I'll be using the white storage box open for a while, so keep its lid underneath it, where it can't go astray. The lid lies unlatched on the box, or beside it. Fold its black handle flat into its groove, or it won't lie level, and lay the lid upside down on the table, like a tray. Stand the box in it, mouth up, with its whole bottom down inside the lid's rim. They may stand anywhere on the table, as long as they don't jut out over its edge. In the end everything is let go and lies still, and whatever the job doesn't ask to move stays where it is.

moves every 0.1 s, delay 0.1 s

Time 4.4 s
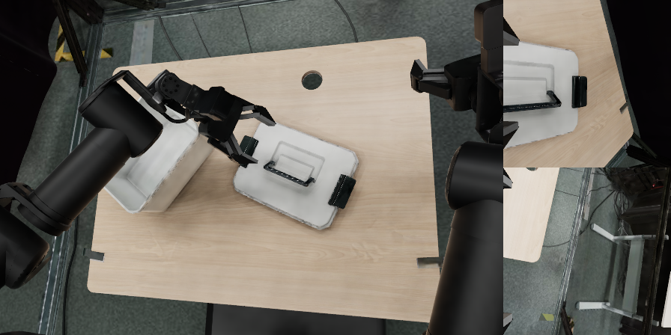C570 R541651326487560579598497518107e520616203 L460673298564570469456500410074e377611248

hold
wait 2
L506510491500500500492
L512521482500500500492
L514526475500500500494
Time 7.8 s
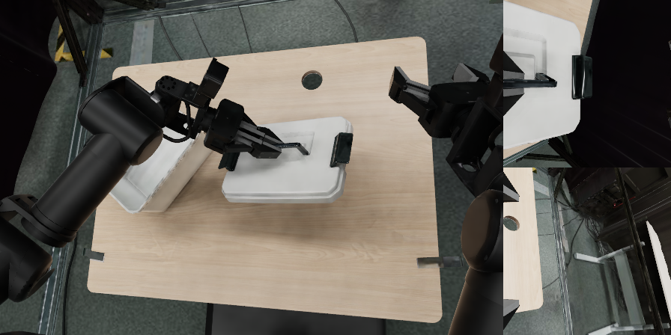C570 R527640314473548584593537508090e517614190 L468663292583545466485458410009e377613243

R481481480502506519489e484495478 L498483506485490495491e496500498
R483484478501505517492 L498483506485489495491e496500497
R480482478501505518489 L496484506485489496491
R480483478501505518493e502484466 L497483506485489495491
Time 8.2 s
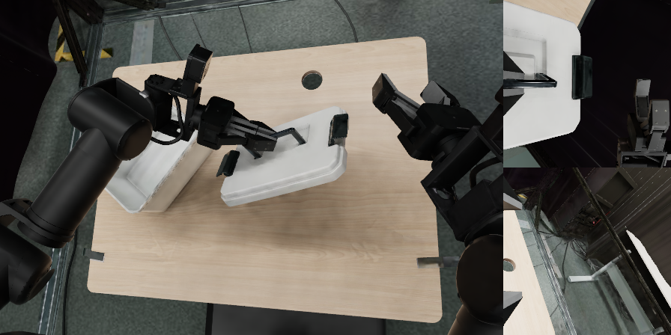C570 R519634307469538587582558504079e508613183 L467657294589533470494442419009e377613242

R481485478501505518489e505481463 L498483506485489495491
R478486477500504518492 L498483506485489495491
R477486477500504518489 L498483506485489495491
R477484478501505519493e501475466 L497483506485489495491e500502493
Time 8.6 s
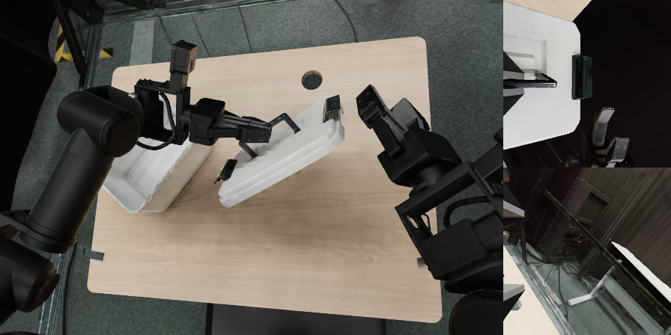C570 R511626299467527590564577500067e507606170 L466651296595522478502425434009e378615239

R476485477500504519489e503472466 L497483507485489494491e499502493
R475486476499503519492 L495484507485490495491
R476485477500504519489 L497484506485489495491
R476484478501504519493e500470473 L497482507485489495491
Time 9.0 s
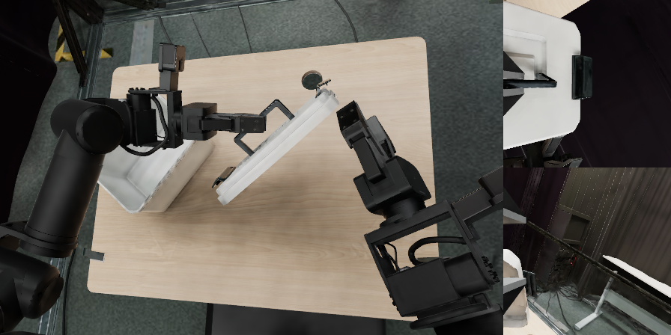C570 R502618290468514594538592499054e505595157 L465644299599511491506410456009e380616235

R475484477500504520490e502469474 L496483506485489495491
R474485477500504520493 L496482508485488495491e510504487
R472486482500503519490 L496482507485488494491e512503487
R473488487499503516493e500481488 L494487506486490495491
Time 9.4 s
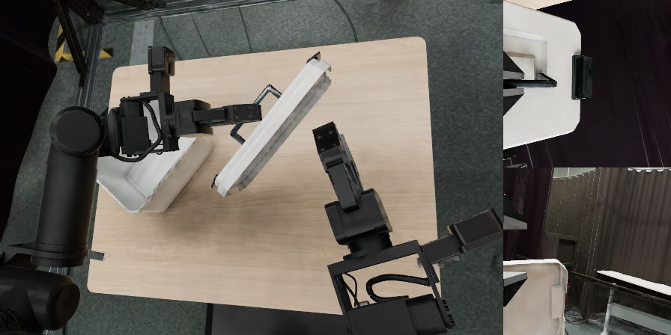C570 R493611282473503596513599500043e503585148 L465637301600504505505403478009e386618230

R482492493499501510500e510488493 L497491504491493496491
R483497500499499505500 L498492504495495497491
R484499506499500503500 L498493503495496498491e497501495
R484500507e513509506 L498495501495497498491
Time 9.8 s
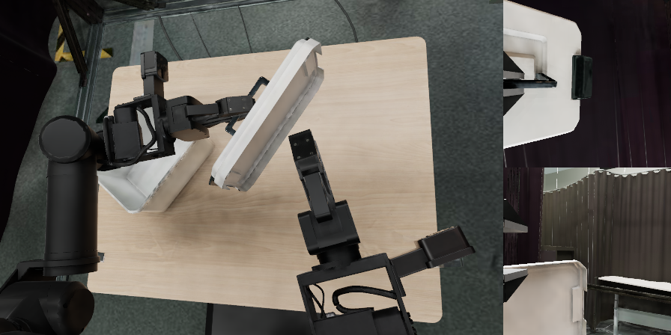C570 R486608280475500597502600500038e503581145 L464633303599501514502400491009e392619226

R487501506e522509506 L498498500496497499491
R486501504 L499496501497498499491
R489501504 L499497501497498499491
R491502503e518507506 L499497501498498499491e489500497
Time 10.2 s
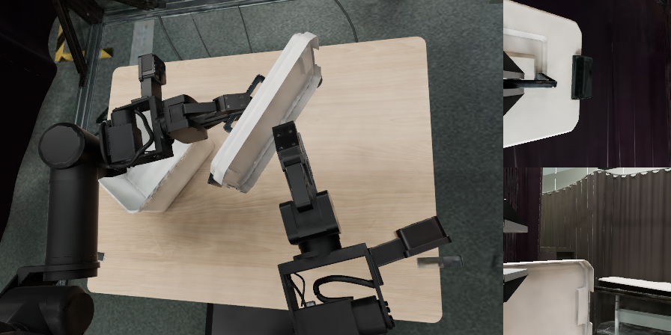C570 R482608283475500597501600501038e506584147 L463632303598501517501400496009e391619225

R492502503e523508507 L499498501498498499491e487500497
R489502502499498501500 L500501499497499500491
R491502502 L501499499
R495502501e514504505 Le491500499
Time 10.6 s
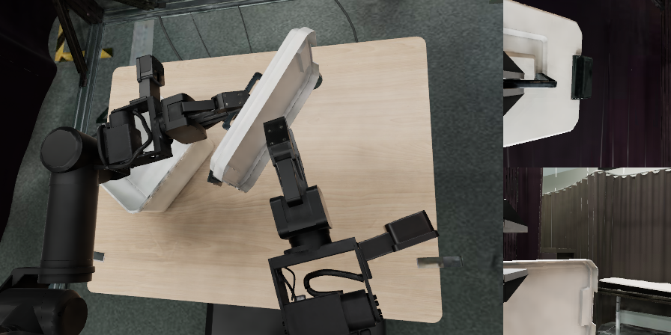C570 R479607284476499597501600501038e511586149 L463631304598501520501400500009e388619224

R498502500e515503504 Le490499500
R496503499 L500501498
R498503499
R498503499
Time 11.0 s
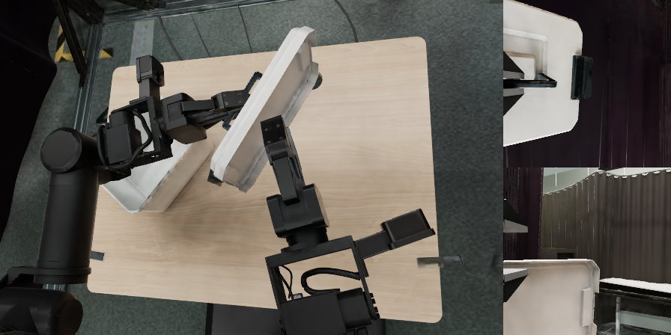C570 R479607285476499597501600501038e513587150 L463631304598500520500400500009e386619223

R499503499
hold
hold
hold
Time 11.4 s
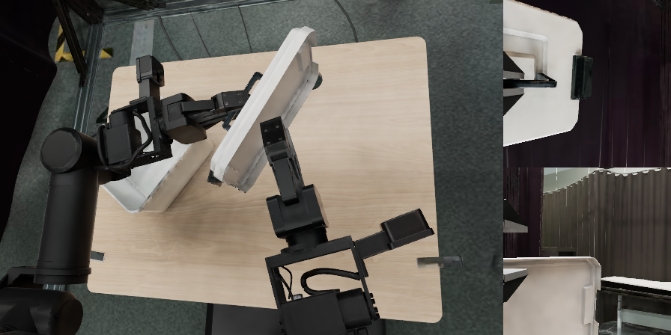C570 R478608285475500597500600500038e514588151 L463631304598500520500400500009e387619223

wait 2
R498505510502500504500
R496509520505499508500
R493506525504499506500e510528528 Le485498501
R492501524e514525528 Le480498502
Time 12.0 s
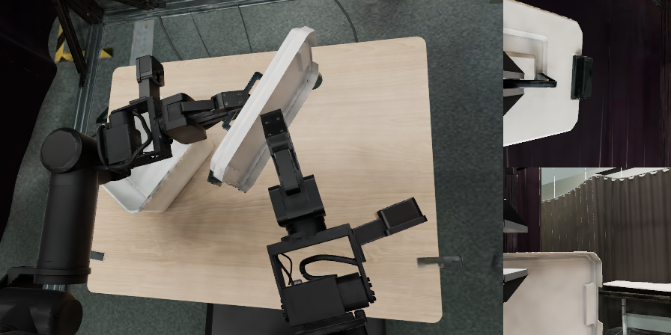C570 R478611289475496597494600503038e514592155 L463631304598500521500400500009e386619223

R490497517 L501503498
R493497511 L501499500
R497499506501500500463e507506509
R499499502501500500463e508503506 Le486498502
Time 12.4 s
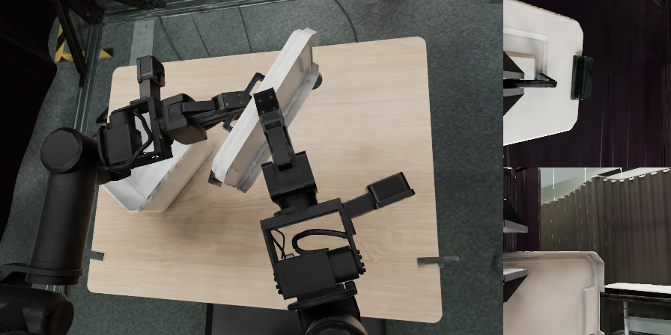C570 R476610296475495597493600504032e517599162 L463631304598500520500400500009e382618224

R498500500501499500475 Le487498502
R499499500500500501494 L500501498
hold
hold
